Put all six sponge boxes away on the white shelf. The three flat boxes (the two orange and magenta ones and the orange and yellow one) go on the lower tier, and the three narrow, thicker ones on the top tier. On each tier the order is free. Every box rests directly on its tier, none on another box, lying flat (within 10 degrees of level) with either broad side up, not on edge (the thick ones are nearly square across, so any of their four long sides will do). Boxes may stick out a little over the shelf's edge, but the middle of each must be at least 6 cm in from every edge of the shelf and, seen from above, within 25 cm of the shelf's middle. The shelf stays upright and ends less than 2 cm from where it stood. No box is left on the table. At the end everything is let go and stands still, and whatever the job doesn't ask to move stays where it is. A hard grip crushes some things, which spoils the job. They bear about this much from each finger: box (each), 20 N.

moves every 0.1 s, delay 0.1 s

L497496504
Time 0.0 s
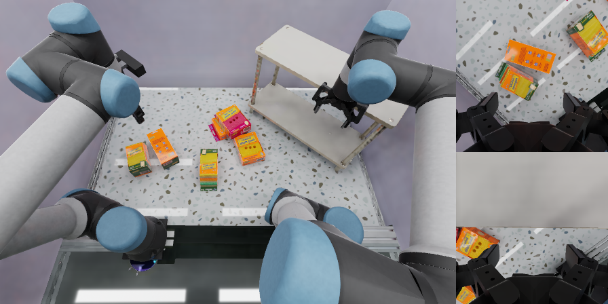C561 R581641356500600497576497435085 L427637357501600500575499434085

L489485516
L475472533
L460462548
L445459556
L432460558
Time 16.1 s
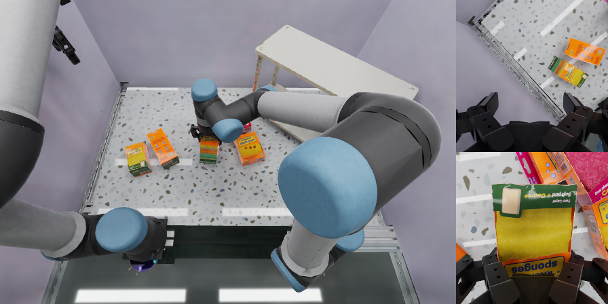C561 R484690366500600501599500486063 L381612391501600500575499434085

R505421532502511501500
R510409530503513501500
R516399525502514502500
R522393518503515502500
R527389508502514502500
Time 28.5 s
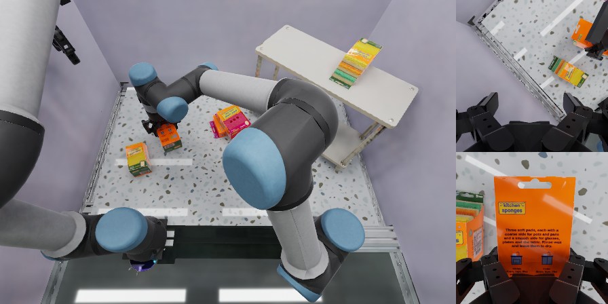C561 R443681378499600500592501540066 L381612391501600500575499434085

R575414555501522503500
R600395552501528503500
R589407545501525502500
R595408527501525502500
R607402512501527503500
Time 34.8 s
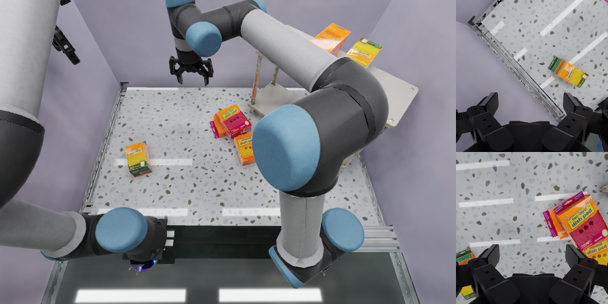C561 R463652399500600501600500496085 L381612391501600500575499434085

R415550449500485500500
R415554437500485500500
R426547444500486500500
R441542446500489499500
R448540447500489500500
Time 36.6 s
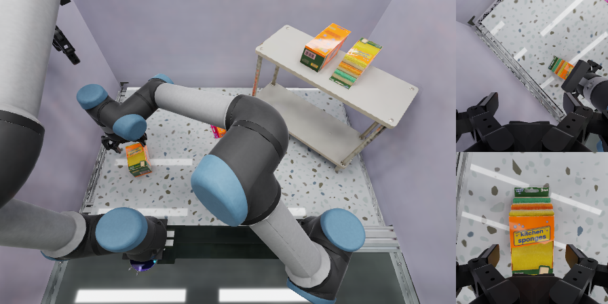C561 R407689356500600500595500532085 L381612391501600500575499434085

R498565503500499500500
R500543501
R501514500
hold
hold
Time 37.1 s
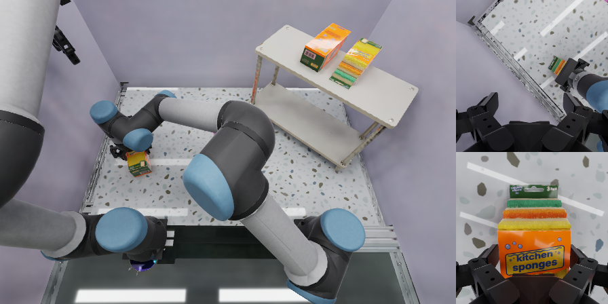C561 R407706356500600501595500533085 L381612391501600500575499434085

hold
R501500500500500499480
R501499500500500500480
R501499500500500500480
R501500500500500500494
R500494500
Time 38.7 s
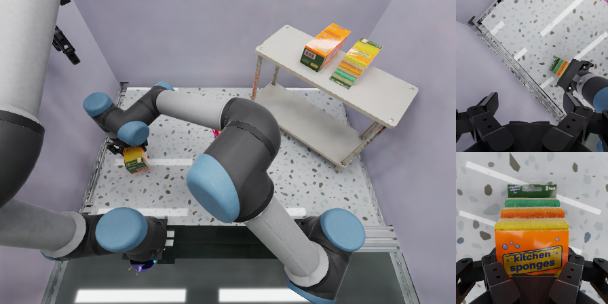C561 R407697356501600500594499533064 L381612391501600500575499434085

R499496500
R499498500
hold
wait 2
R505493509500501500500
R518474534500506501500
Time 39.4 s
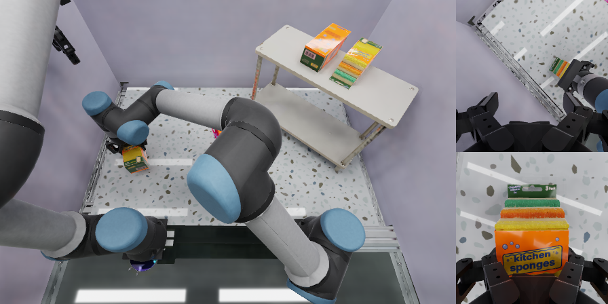C561 R407696357500600500594499533064 L381612391501600500575499434085

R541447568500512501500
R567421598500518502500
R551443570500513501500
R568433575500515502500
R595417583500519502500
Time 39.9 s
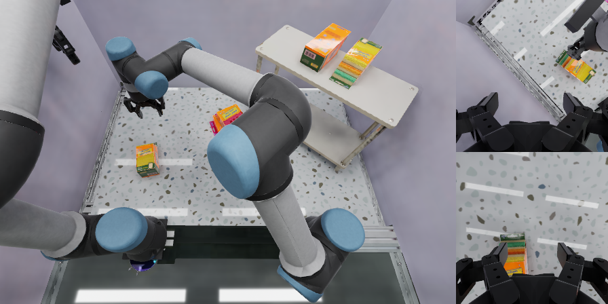C561 R427672386499600501599501515064 L381612391501600500575499434085

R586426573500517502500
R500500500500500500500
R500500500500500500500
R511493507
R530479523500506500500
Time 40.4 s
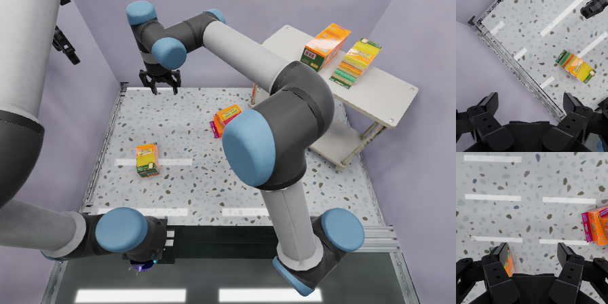C561 R446654403497600501600503501064 L381612391501600500575499434085

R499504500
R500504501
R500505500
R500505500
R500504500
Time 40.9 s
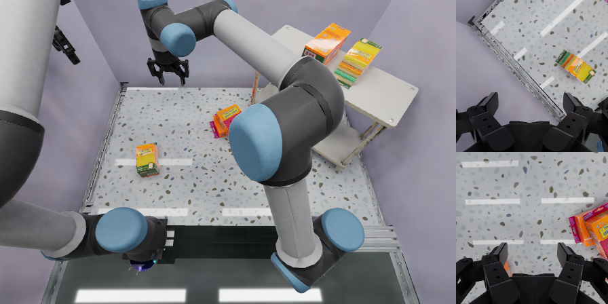C561 R450651405497600502600503499064 L381612391501600500575499434085

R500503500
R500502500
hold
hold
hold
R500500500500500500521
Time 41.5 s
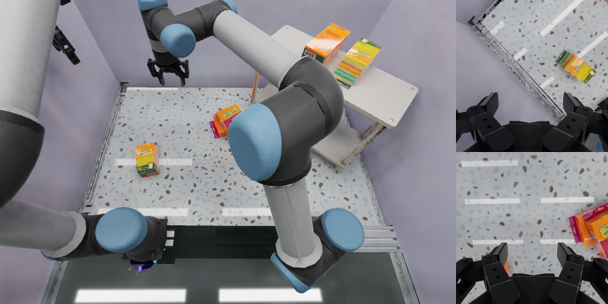C561 R450652405498600502600502499064 L381612391501600500575499434085

R500500500500500500521
R500500500500500500520
R500500500500500500509
hold
hold
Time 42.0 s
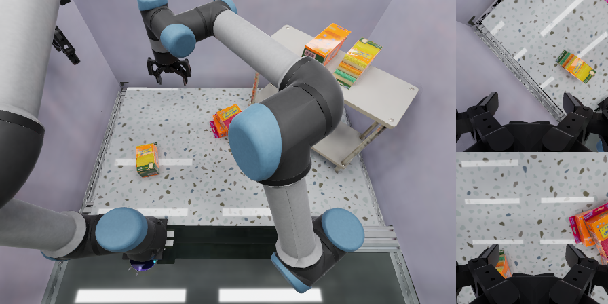C561 R450652405498600502600502499085 L381612391501600500575499434085

R487511488500498500500
R458539455499493500500
R427572411499487499500
R444556428499490499500
R446561413500489498500
R454561408500489498500
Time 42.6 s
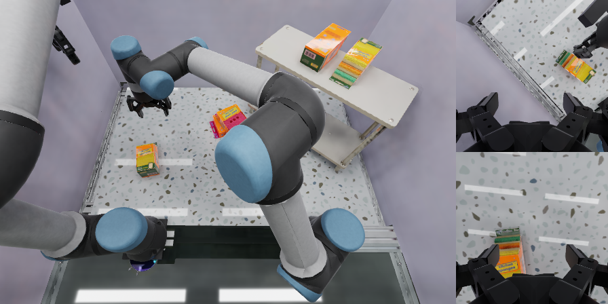C561 R430672381498600500599502511085 L381612391501600500575499434085

R461553419500490498500
R481529452500494499500
R494510483
R496508487
hold
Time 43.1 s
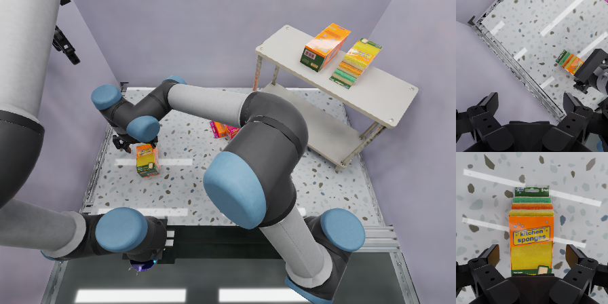C561 R418689355500600500598500522085 L381612391501600500575499434085

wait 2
R498518501
R497552502
R498565502
R500543501
R500513500
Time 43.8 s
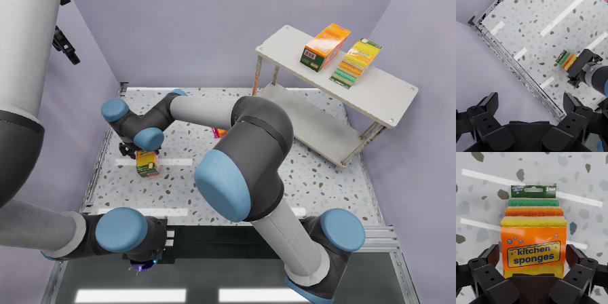C561 R417705356500600500598500522085 L381612391501600500575499434085

hold
hold
hold
R500499500500501500479
R500499500500501500479
R500499500500500500480
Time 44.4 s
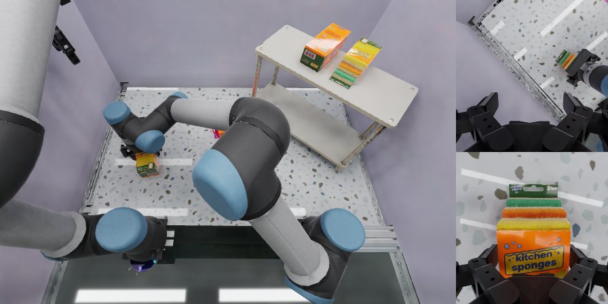C561 R417706355500600500598500522077 L381612391501600500575499434085

R500499500500500500494
R500494500
R500490500
R500484500
R500481501
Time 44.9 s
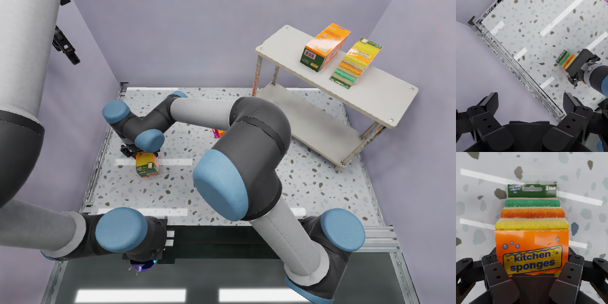C561 R417705355501600500598499521064 L381612391501600500575499434085

R499479501
R499479501
R499478501
R499483501
R499489501
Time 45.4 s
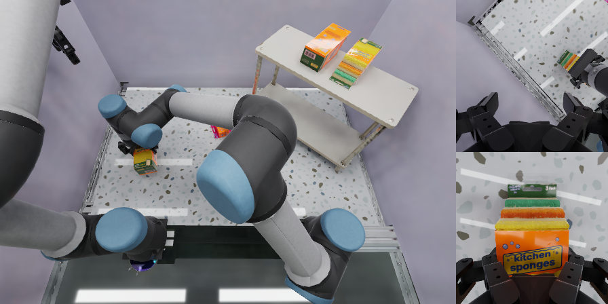C561 R417698355501600500598499521064 L381612391501600500575499434085

R499494501
R499494501
R499494501
R499495501
R499496500
R500498500
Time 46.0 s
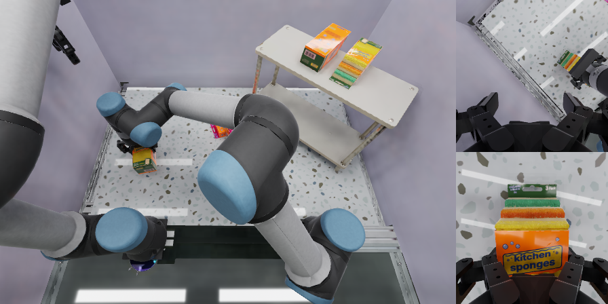C561 R417697355501600500598499521064 L381612391501600500575499434085

hold
hold
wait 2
R504492510500501500500
R518470535500505501500
R541439570500511501500
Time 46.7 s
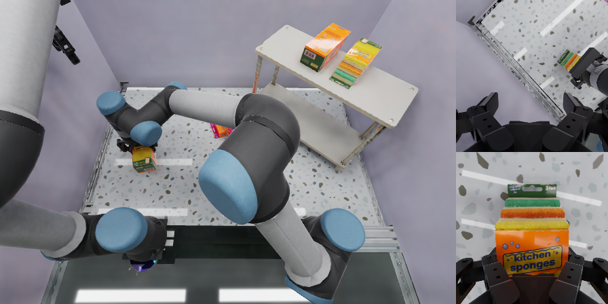C561 R418694358500600500598500520064 L381612391501600500575499434085

R570409597500517502500
R553434569500512501500
R571422570500514502500
R597404574500517501500
R587415565501516501500
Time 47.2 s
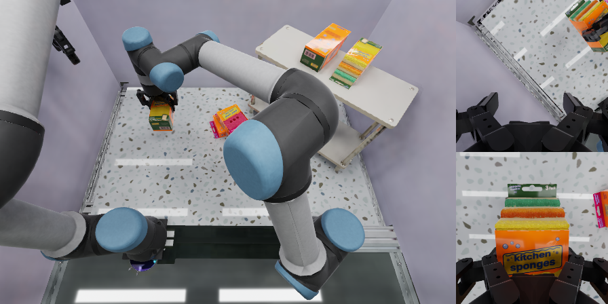C561 R445661391499600500600501499064 L381612391501600500575499434085

R595416550501516501500
R610408540501518502500
R598419534501515502500
R589429516501514501500
R586434505500513501500
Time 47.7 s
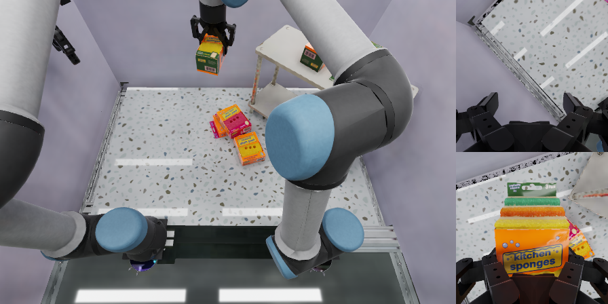C561 R490621413497600502596504472064 L381612391501600500575499434085

R599424501501516501500
R562453495500510501500
R527480496500504500500
R506495499
R500501501
